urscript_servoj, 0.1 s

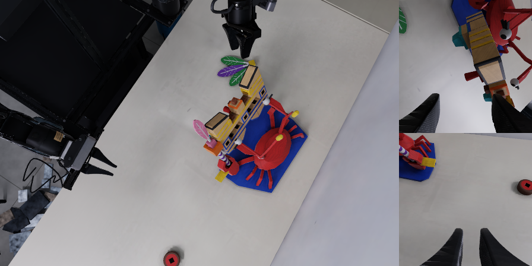R joints 14 37 -25 -4 31 5, 223 -267 227, 79 11 -60, 15 -99 3, 15. L joints -5 79 -72 -30 62 -54, 333 188 258, 39 -41 -82, 75 -38 55, 51. Camera 453 -195 964, -12 18 -98, 84 55 0
servoj([0.2508, 0.6536, -0.4367, -0.0730, 0.5330, 0.0918]) # right
rq_move(217) # right
servoj([-0.0851, 1.3701, -1.2487, -0.5150, 1.0747, -0.9363]) # left
rq_move(126) # left

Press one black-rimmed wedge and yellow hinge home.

rq_move(215) # right
servoj([0.0332, 1.4115, -1.2610, -0.7506, 1.1286, -0.8506]) # left
rq_move(122) # left
